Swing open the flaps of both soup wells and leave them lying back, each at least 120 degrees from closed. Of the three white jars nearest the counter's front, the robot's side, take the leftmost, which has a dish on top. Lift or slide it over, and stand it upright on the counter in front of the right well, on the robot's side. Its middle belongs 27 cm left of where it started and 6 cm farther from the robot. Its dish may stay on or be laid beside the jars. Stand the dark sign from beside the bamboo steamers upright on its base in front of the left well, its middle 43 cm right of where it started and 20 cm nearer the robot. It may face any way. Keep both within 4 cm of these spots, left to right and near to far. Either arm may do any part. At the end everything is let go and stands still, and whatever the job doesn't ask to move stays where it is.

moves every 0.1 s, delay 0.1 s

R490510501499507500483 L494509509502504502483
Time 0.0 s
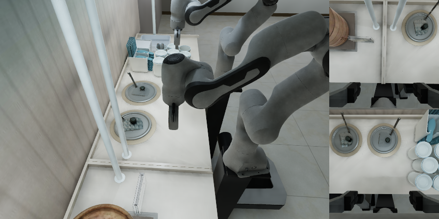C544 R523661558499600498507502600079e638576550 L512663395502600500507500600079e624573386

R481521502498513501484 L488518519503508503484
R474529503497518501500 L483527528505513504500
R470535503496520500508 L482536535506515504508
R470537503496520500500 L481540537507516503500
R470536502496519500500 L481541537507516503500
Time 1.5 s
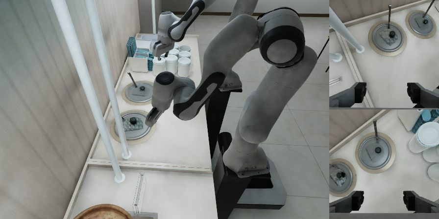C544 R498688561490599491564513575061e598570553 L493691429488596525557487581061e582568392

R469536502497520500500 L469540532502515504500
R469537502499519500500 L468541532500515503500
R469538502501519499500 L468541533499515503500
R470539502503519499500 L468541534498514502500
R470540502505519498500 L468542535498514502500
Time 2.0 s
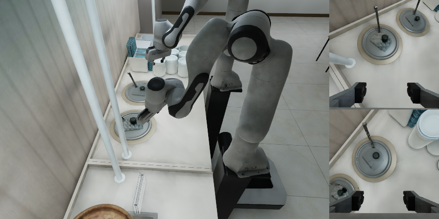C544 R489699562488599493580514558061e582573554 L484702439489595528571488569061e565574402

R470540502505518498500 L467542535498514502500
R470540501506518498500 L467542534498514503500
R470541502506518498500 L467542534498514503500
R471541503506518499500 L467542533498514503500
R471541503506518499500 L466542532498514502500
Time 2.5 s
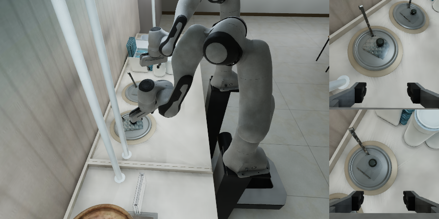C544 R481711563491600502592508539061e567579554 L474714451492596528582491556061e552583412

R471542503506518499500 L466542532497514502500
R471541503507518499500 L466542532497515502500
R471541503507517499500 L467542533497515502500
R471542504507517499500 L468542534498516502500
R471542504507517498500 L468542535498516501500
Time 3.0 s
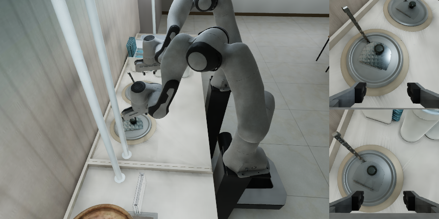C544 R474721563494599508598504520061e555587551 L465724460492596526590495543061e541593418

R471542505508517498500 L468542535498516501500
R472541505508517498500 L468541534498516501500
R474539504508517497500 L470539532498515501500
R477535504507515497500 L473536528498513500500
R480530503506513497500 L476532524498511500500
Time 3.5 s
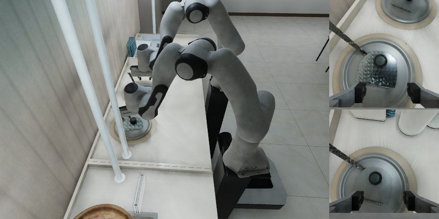C544 R465735565498599517600502498061e543599545 L455736473495597526597498526061e533608425

R485522503504510498500 L482525517498509500500
R487520502503509498500 L485522513498508500500
R489518502503508498500 L487519511498507500500
R490517502503508498500 L489517509498506500500
R490516501503508498500 L490516508498506500500
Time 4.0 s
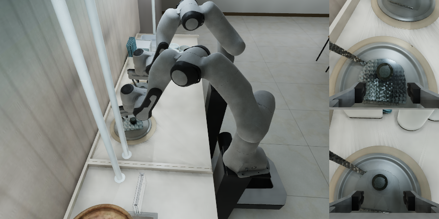C544 R461741566501598520599501489061e538606542 L450741478496597526598499519061e529616427

R491516501503507498500 L491515507498506500500
R492515500503507498500 L492515507498506500500
R493515501503506498500e492520482 L492514507498505500500
R493514501503506498500e492520480 L492514506498505499500
R495512500503504498500 L494513504498504499500
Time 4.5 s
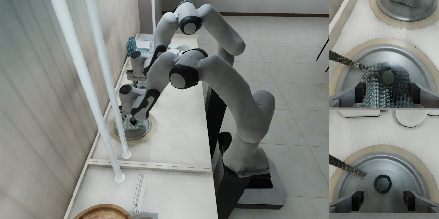C544 R459744566503598522598501481061e536610540 L448744480496597526599500515061e528620428

R496509499502502498500 L496511502498504499500
R497507500 L497510501498503500500
R498505501 L498508500498503500500
R499504502 L498508500498502499500
R500504501 L499507500498502499500
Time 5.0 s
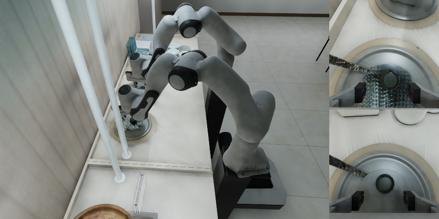C544 R457745566504597523598501479061e535613537 L447745481497597525599500514061e527622429

R500504501 L499507500
R500504500 L499505501
R500503500 L499503501
hold
hold
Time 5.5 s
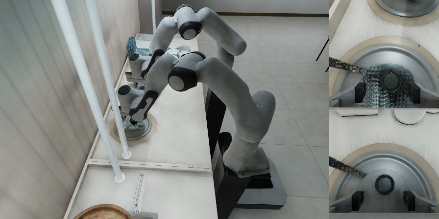C544 R457747566506597523598500479061e534614536 L446747481498597524599499512061e527623429

hold
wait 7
R503507503 L505507500
R504514505 L509513500
R505519507 L511518500
R504518507 L510516501
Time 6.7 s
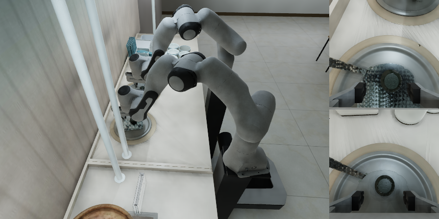C544 R458748567507597524598499479061e534615536 L447749481499597523599498512061e527624430

R502518507 L507515503
R498517505 L503513505
R496516504499499503500e494514499 L501512506501500503500
R495516503499499503500e494514498 L499512506501500503500
R495516503500499503500 L498513507502499503500
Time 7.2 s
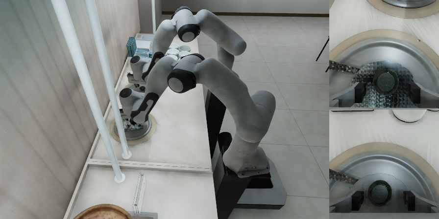C544 R460753568508597523598497478061e532618536 L450753480500597522599497512061e527627430

R495516504501499503500 L497513507502499503500
R495515504501499503500 L496513508502499503500
R494512504501499503500 L496510507502499503500
R494508503501499503500 L496507506502499503500
R494506503500499504500 L496505506502499503500
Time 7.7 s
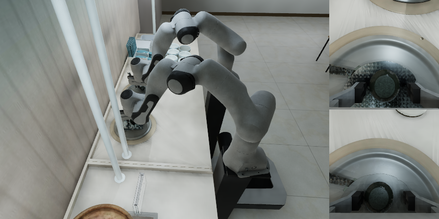C544 R460756569508597523598497479061e531621536 L450756481500597523599498512061e526629431

R494504503500499504500 L496504506502499502500
R495504503500499503500 L496503506502499502500
R496505503500499503500 L497503505
R497505503 L497503504
R498504502 L498503502
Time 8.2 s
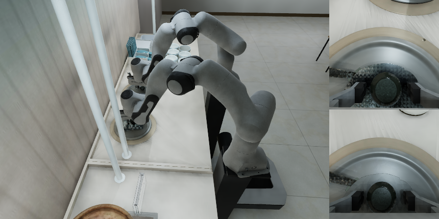C544 R459756569506597523598499479061e531621536 L449756482498597523599499512061e526630431

R499502501 L498502500
hold
R499499498
R499499498
R500500498
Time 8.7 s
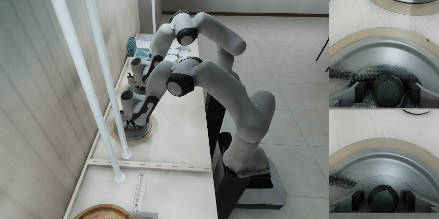C544 R459757570505597524598500480061e531622536 L449757482497597524599499513061e526631431

hold
hold
hold
R501499500500500500495 L501499500499501500495
R501499500500500500495 L501499500499501500495
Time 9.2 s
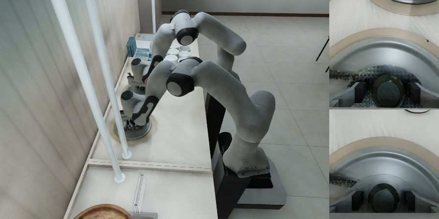C544 R459757569505597523598500480060e531622536 L449757483497597524599499513060e526631430

R501499500500500500495 L501499500500501500495
R501499500500500500495 L501499500500500500495
R501499500500500500495 L501499500500500500495
R501499500500500500495 L501499500500500500495
R501499500500500500495 L501499499500500500495
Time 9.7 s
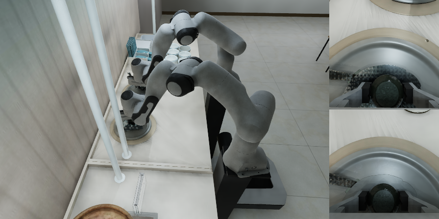C544 R459757569505597523598500480044e531622536 L449757483497597524599499513045e526631430

R501499500500500500495 L501499499500500500495
R501499500500500500495 L501499499500500500495
R501499500500500500509 L501499499500500500495
L501499499500500500495
R500491496493500501500 L502490496496500500509
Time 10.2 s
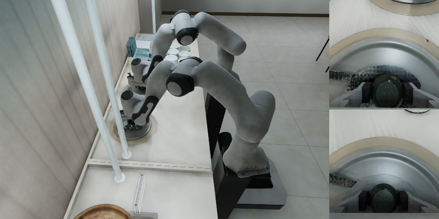C544 R459757569505597523598500480044e531621538 L449757483497597524599499513044e526630431

R499483493485500503500 L502481492493500499500
R498476489478500504500 L503473487489500499500
R498469487474500505500 L504467482487500498500
R498465483472500506500 L505464477486499498500
R497465479472500507500 L507465473486499497500
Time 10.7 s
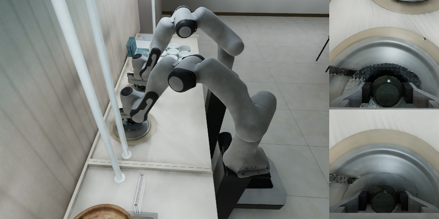C544 R458753567501600499598499479044e532616549 L448751480498599515599501511044e529626433

R497468476477500506500 L508469469486498497500
R497473474482500504500 L509473466486498497500
R497479475497500500500 L508481475489498498500
R498483475510500497500 L507488485493498498500
R497486474519500495500 L506494494496499498500
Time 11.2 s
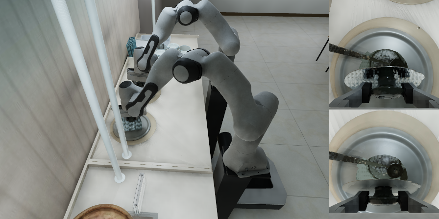C544 R456745560495598482598501479044e536610558 L449744472499600503599501511044e532620434

R497488473525500494500 L505496499497499498500
R498491477520500495500 L505496499497499499500
R499496485513500496500 L504496499497499499500
R501500495507501497500 L504496499497498499514
R503502505504501496500 L503496498497498499511
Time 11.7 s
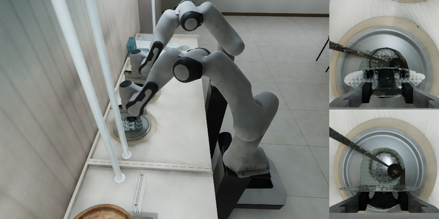C544 R455741552498600501598502481044e537608544 L450744473499600502599500511047e533619435

R503503508503502496500 L503496497497498499507
R502503507503501497500 L502496496497499499500
R500502503503501498500 L502496497
L501497498
R499501498 L501498499
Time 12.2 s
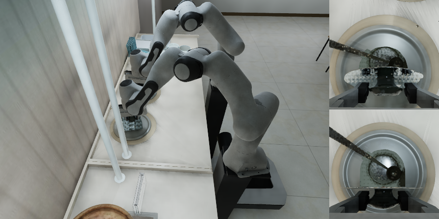C544 R456741554500600503598500480044e537608543 L450743472500600500599500512053e533619435

R499501497
R499502498
R499502499
L501492503496500499500
L500485506493500499500
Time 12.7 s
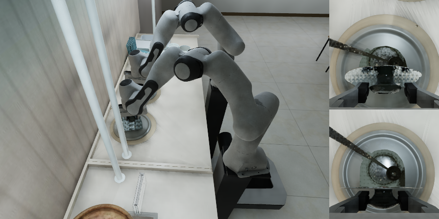C544 R456741554501600504598500479044e536608542 L450743472501600499599500512053e534618436

L499479508492500499500
L497482510494500500500
L496485509495500500500
L495490507495500500500
L494492506495500499500
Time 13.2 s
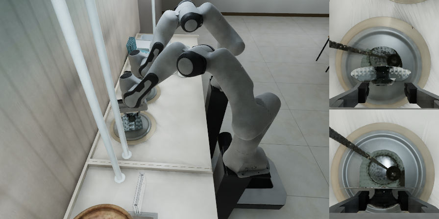C544 R456741554501600504598500479044e536608542 L451736474502599490599500512053e537616438

L494493506496500499500
L494493507496500500500
L494493507496500500500
L494493508496500500500
L494495507
